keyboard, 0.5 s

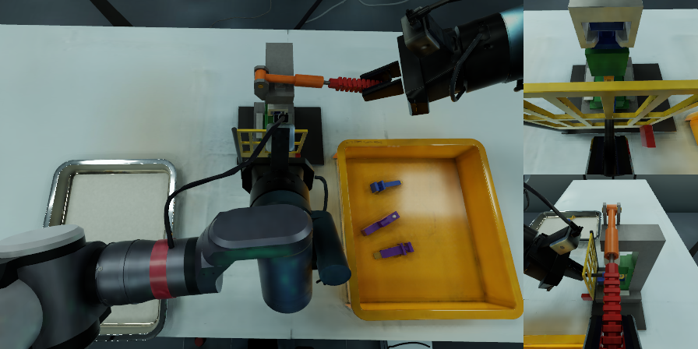R 172 387 261, -85 52 0, 0 0 100, 16. L 31 512 182, 0 68 74, 100 0 -1, 9. Camera 612, 1 96 29, 100 -1 0

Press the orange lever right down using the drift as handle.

R> d1 r23 l8 x16 L> x9
